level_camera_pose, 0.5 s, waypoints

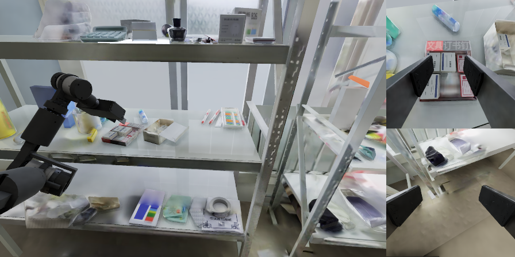R 610 685 228, 37 65 66, 87 2 -50, 86. L -336 369 750, 20 74 64, 95 0 -30, 43. Base. Head 30 29. Camera 464, 0 48 88, 100 -1 0
R653671307537565566587502450086 L416592438520574564595500470043 B500500500 E500500

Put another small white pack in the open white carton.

R653671307537565566586502450086 L405602434517579559596500472042 B500500501 E499500
